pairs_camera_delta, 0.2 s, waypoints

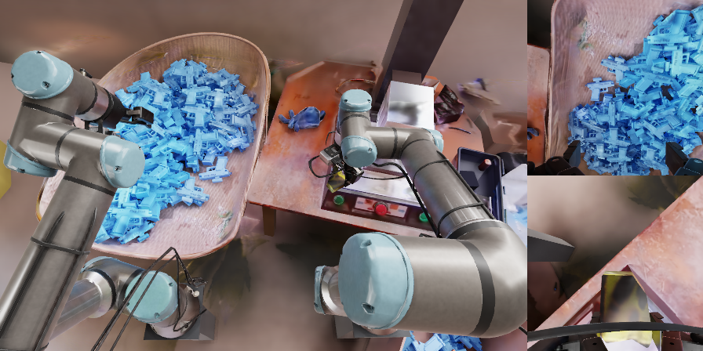R 253 7 987, 8 62 78, -53 -64 56, 54. L -337 -131 779, 4 9 100, -100 2 4, 87. Camera 1461, -3 -54 -84

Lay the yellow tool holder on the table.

R: position x=-89 y=-33 z=+60 rotation rx=-0.2 ry=-2.7 rz=-4.1 grip=-40 | L: grip=+1
